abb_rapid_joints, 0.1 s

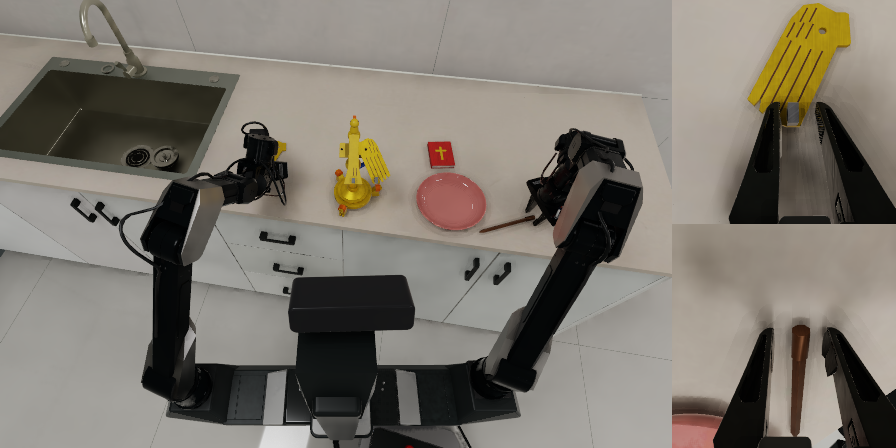R joints -22 123 -103 67 1 54, 344 -478 15, 6 -1 -100, -97 -24 -5, 29. L joints -21 126 -84 -5 19 -13, 526 178 21, 79 1 -61, 0 -100 -1, 24. Camera -115 -7 798, 50 1 -87, -2 -100 -2
T_ROB_R: MoveAbsJ [-22.2,123.3,-103.5,67.0,1.3,53.7], vmax, fine, tool0;
T_ROB_R: g_MoveTo 29.0;
T_ROB_L: MoveAbsJ [-21.3,126.2,-83.7,-5.0,18.6,-12.9], vmax, fine, tool0;
T_ROB_L: g_MoveTo 24.3;

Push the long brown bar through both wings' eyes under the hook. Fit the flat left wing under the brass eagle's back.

T_ROB_R: MoveAbsJ [-22.2,123.0,-102.2,65.8,1.3,53.8], vmax, fine, tool0;
T_ROB_R: g_MoveTo 29.3;
T_ROB_L: MoveAbsJ [-20.8,126.5,-83.6,-5.6,18.0,-12.9], vmax, fine, tool0;
T_ROB_L: g_MoveTo 24.0;
